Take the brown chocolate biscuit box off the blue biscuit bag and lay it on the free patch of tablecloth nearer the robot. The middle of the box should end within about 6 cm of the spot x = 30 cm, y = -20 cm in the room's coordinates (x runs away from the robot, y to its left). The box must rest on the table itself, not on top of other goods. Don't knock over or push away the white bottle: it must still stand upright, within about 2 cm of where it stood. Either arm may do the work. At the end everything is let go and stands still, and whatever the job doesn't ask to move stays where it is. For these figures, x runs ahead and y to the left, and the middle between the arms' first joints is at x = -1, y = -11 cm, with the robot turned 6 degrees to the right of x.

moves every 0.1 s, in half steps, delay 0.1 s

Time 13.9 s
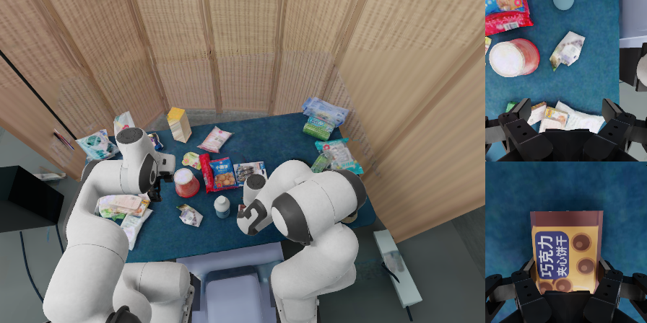C560 R509797354499600499492499400064e540639306 L422727353499600497504497400085e427641237

R487506516
R488506514
R488506514
R488506512
R491506509
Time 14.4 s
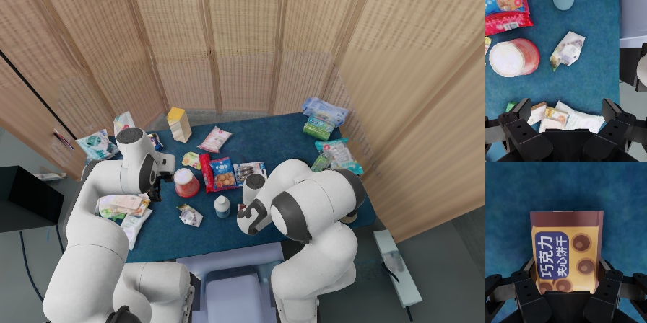C560 R509797355499600500492500400064e540639306 L422727353499600497504497400085e427641237

R495504505
R498504500
R500504498
R501504496
R501504496
R501504496498500500520
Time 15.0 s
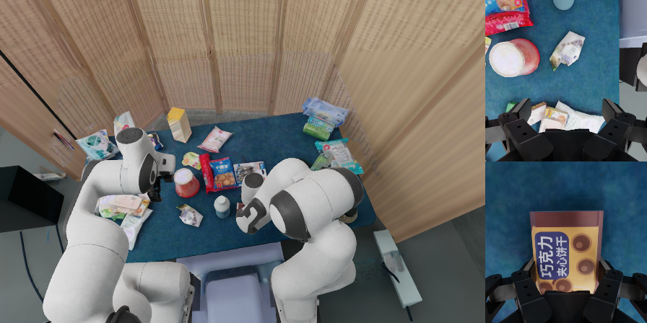C560 R508797356499600500492500400065e539639307 L422727353499600497504497400085e427641237

R501504496498500500520
R501504496498500500520
R501504496498500500515
hold
R502496500
